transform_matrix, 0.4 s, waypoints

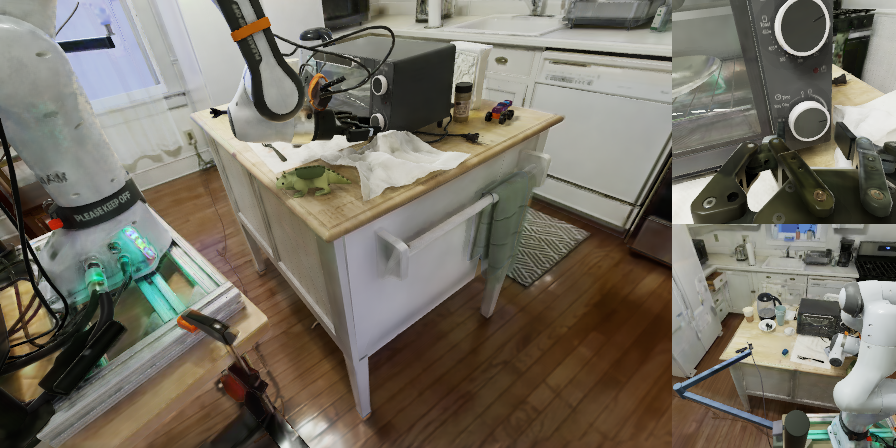R 591 -109 64, 89 -37 -25, -40 -91 -10, 56. Camera -18 -644 377, 51 61 -60, 71 -70 -11
matrix: 0.192 -0.404 0.894 0.591 -0.196 -0.909 -0.369 -0.109 0.962 -0.105 -0.254 0.064; gripper: 0.056

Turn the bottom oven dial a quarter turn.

matrix: 0.187 -0.406 0.895 0.541 -0.197 -0.908 -0.370 -0.090 0.963 -0.107 -0.249 0.112
